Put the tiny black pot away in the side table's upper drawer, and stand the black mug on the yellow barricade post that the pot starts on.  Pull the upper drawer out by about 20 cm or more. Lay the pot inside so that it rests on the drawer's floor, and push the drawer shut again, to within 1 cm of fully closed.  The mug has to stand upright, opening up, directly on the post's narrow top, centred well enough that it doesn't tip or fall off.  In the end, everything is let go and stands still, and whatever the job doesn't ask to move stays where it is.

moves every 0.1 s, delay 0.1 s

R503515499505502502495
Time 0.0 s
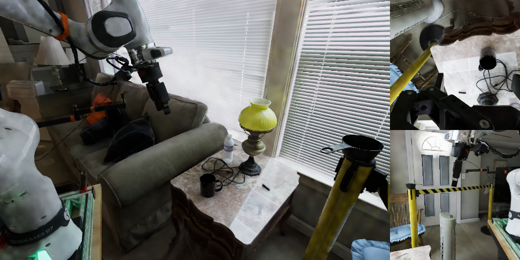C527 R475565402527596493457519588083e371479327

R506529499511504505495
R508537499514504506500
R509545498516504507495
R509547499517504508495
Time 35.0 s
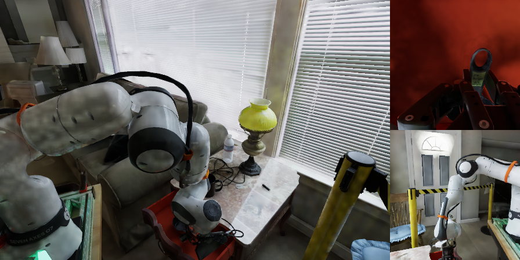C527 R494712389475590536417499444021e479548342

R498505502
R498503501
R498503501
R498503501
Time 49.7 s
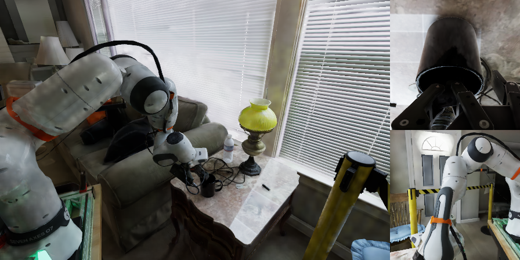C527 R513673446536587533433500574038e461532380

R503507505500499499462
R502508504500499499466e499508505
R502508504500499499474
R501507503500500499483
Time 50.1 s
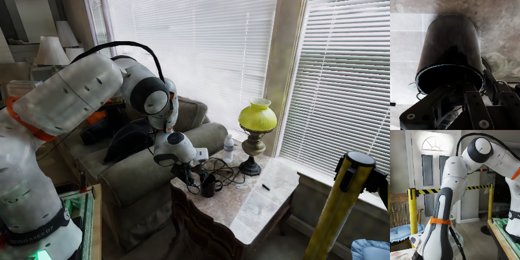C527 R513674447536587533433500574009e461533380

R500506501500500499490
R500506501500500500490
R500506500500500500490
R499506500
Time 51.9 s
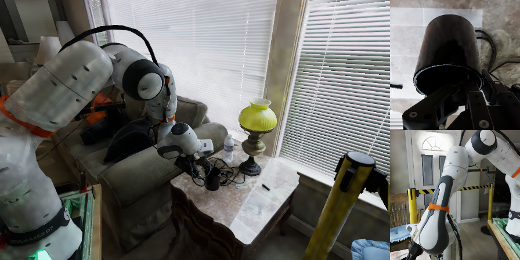C527 R519662446537586534432500574009e458523378

R495484491
R497483494
R499484497
R500488499
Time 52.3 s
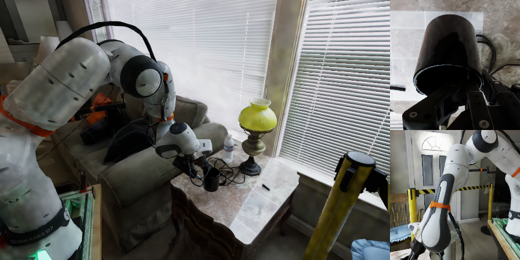C527 R517660444537587533433500575009e457521378

R500494500
hold
R500503501
R500504502
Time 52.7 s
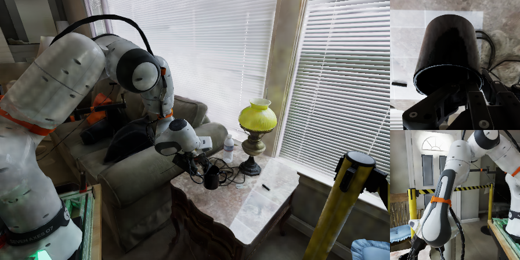C527 R517657443537587533433500574009e456518376

R501504502
R502503503
R502503502
R502503502
R502503502
R503503502
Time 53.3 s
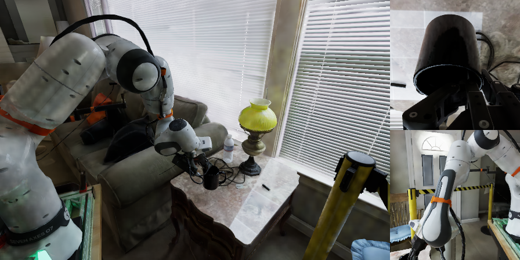C527 R516657443536587533432500574009e456518376

R503502502
R504500502
R503500502
R502499502
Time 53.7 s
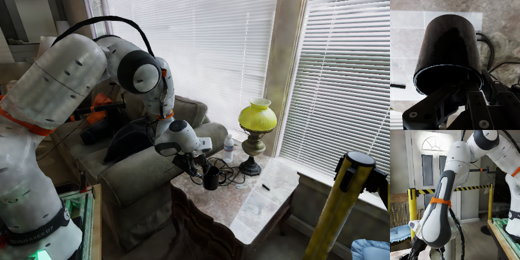C527 R517658443536587533432500574009e456518376

hold
hold
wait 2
R511481490500503499490
R521462481500505499490
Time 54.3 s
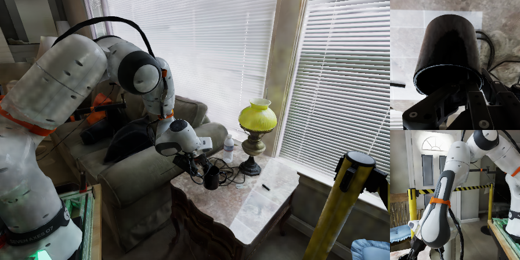C527 R517658444536587533433500574009e456518376

R530443472500507499490
R534430467500507500490
R530424465500507502490
R524423464499507502490
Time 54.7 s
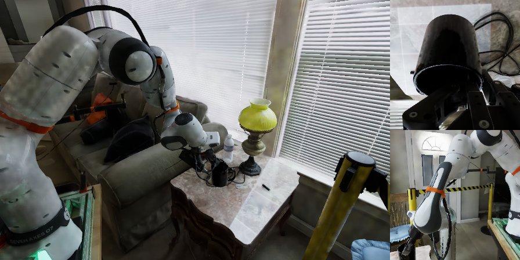C527 R529646438541586531439501579009e452511374

R519425464499507503490
R515428465500508503490
R514430465501509504490
R515433464501510504490
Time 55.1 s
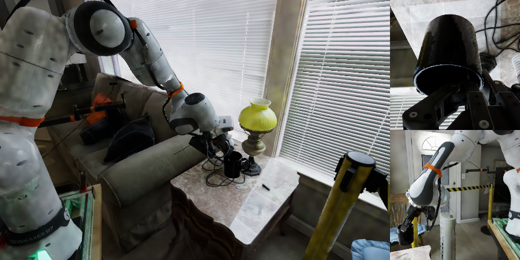C527 R541624429544585528443502582009e440499373

R517435463500510504490
R518436462500510504490
R518437463501510504491
R519437464501510504491
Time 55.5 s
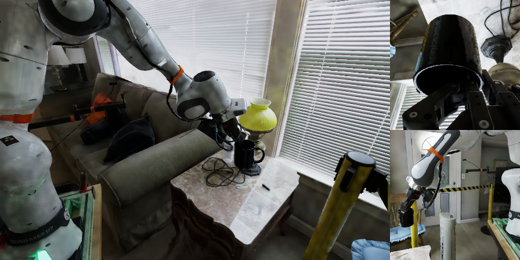C527 R551602418546585523451503587009e431491369

R521436466501510504490
R524435467501510504490
R525434468501510503490
R527434468501511503491e496488476
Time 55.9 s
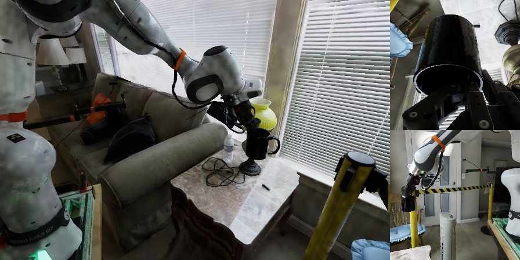C527 R560583408548586520459501591009e428486363

R528436467500511503490
R530437465500511503490
R534440461500511503490
R538442458499511502490
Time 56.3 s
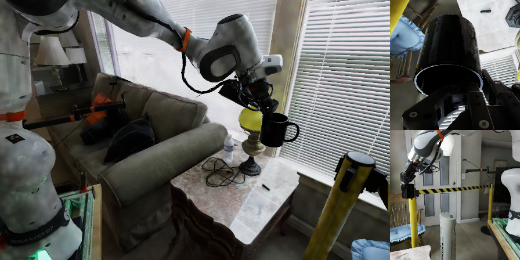C527 R569566401548586518465500594009e428484359

R543449454499511502490
R548455452498511502491
R548469455497511502490
R546481461497509502491
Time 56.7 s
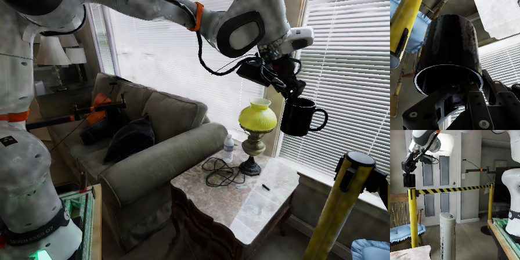C527 R580550388549586516472498596009e432485357

R544490466497508502490
R534496478498505502490
R534500477498504502490
R534501475498504502490
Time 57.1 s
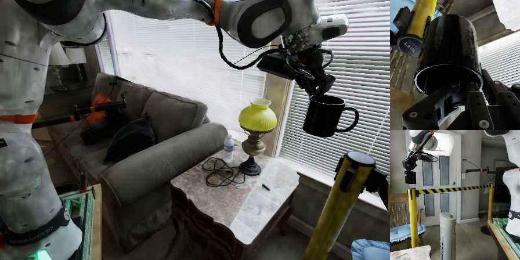C527 R591546378550586512479499598009e440491358

R538501470498504502490
R531500474498503501491e531522494
R532502473498503501490e533525491
R531503474499503502490
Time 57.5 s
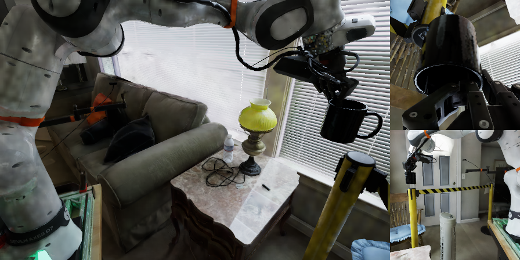C527 R602547370550586510482500598009e450497357

R531503474499503502491
R528503476499503502491
R521509483
R514513491
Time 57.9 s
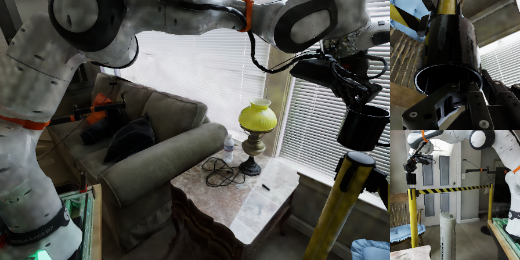C527 R608549363550586509484499599009e456502355

R508514496
R504513498
R503509497
R503505496
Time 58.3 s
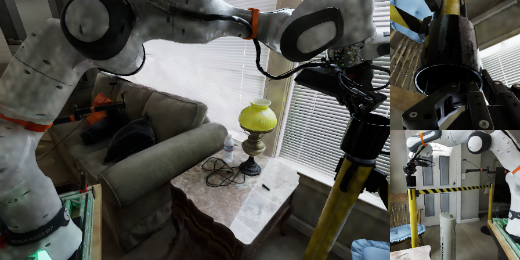C527 R611554363549587508485500599009e459506355

R503504495
R503504495
R503506495
R503505494
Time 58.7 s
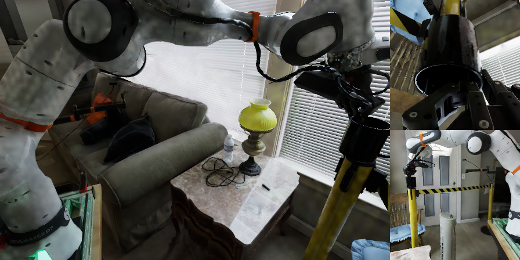C527 R611556363548587508484500599009e460507355

R502503494
R501501494
R501501494
R500501494
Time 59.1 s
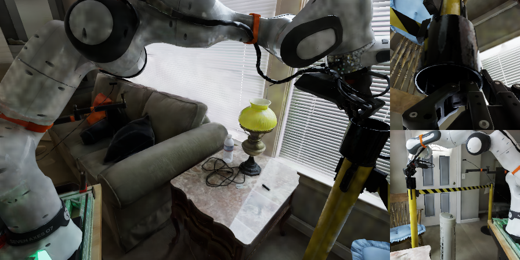C527 R611557362549587508484500599009e460507355

R500501494
R500501495
R500501497
hold
hold
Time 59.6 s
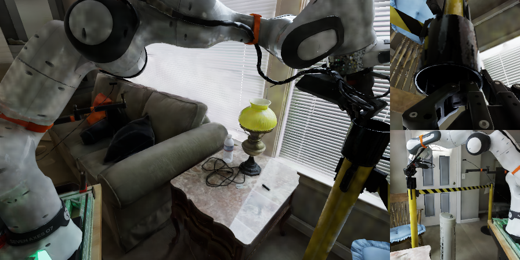C527 R612557361549587507485500599009e460507355

hold
hold
R499501500500501500530
R498501500500500500530
R498501500500500500529
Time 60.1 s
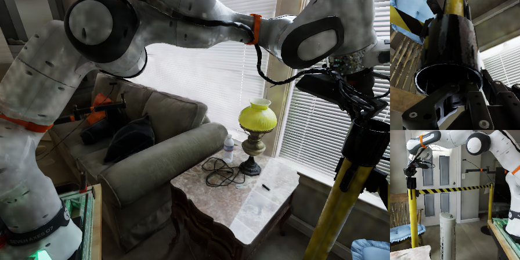C527 R612557361550587507485500599014e460507355

R497502500500500501521
R497502501500500501513
R497502501
R497501501
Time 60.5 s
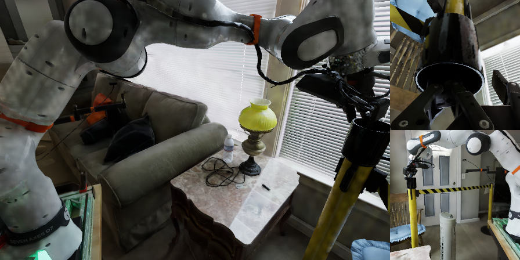C527 R612557361550586507485500599040e460507355

R497501500
R498500500
R498499500
R498499500
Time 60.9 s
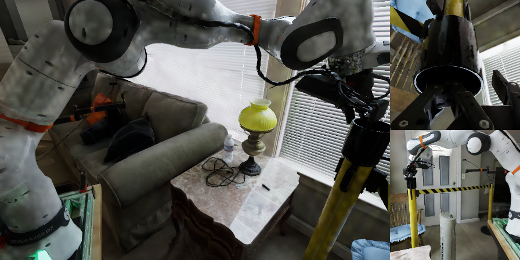C527 R612557361549587507485500599040e460507355

hold
hold
R495489498
R491478498
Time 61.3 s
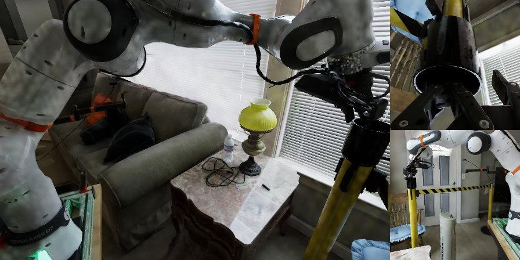C527 R611557362549587508485500599040e459506355

R486469497
R481464497
R471461495500501502520
R464459493500501502520
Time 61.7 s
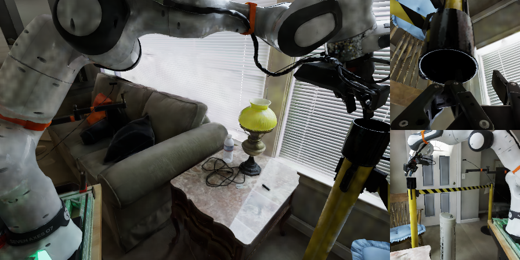C527 R609548361551586508484501599041e456502354

R457458493500502503540
R451458493501502503532
R462471495501502503524
R474486496501501503515
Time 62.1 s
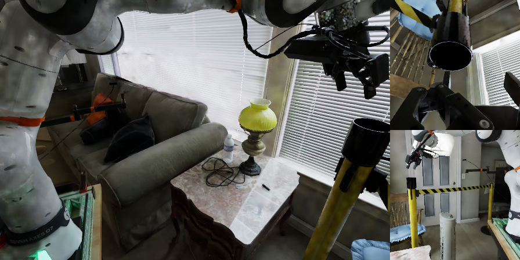C527 R599534360551586507484502599072e447494353

R486498496501502503507
R495504496
R499504496
R500501497
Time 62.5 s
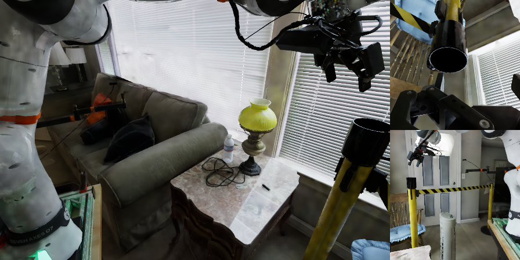C527 R594532359550586509484500599083e442489351

R501498498
R502498498
R503498499
R503498499
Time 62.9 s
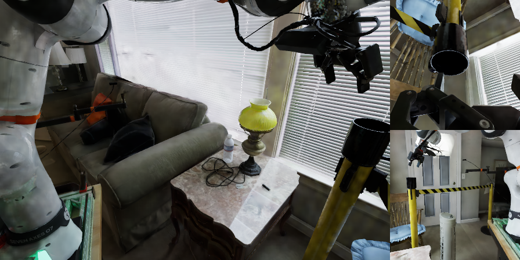C527 R593533359549587508485499599083e442489352

R504498500
R504498500
R504499501
R503500500
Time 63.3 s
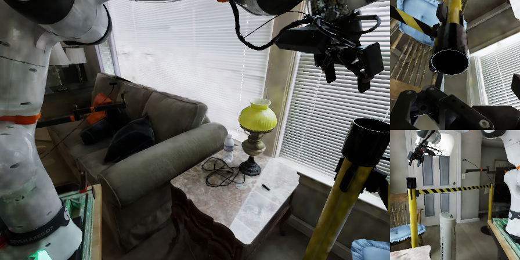C527 R593532359549587507486500599083e442490352

R502501500
hold
hold
hold
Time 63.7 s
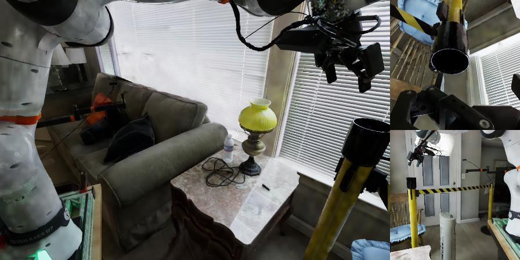C527 R594533359549587507486501599083e443490352

hold
hold
hold
hold
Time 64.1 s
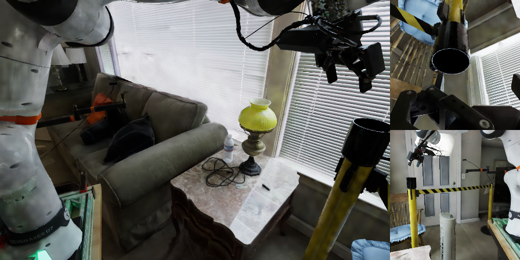C527 R594532359549587506486501599083e443490352

hold
hold
hold
hold
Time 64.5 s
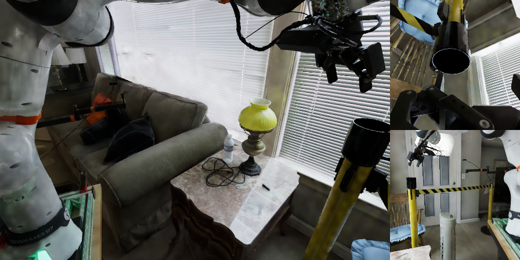C527 R594532359549587506486501599083e443490352

hold
hold
hold
hold
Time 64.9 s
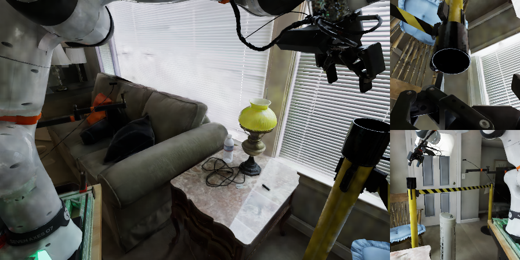C527 R594532359549587506486501599083e443490352

done
